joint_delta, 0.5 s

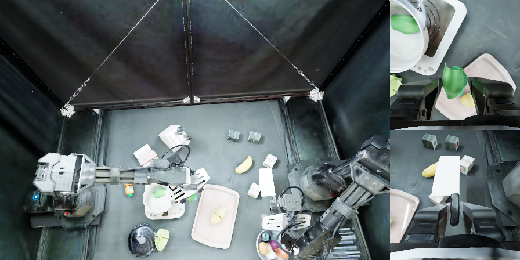R joints 48 -1 38 -28 89 150, -69 -272 114, 72 -1 -70, -2 -100 -2, 14. L joints 0 19 -3 0 73 -121, -18 28 121, 0 -1 -100, 48 -88 1, 37. Camera -175 1 1009, 42 -1 -91, -6 -100 -2

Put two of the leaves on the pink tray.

R500500500500500500486 L503614350499536545497
